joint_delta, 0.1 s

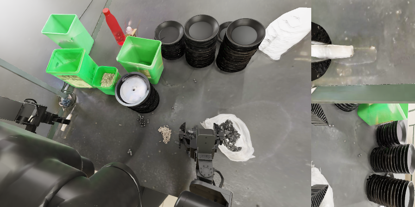R joints 60 -20 -24 -133 -22 18 17, 266 -337 184, 78 20 -59, 25 -97 -1, 105. L joints 92 90 25 -121 -85 -12 -32, 110 380 47, 9 0 -100, 4 100 0, 26. Camera 108 -324 857, 27 26 -93, 30 -94 -18

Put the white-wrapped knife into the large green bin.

L465386565444474372488474
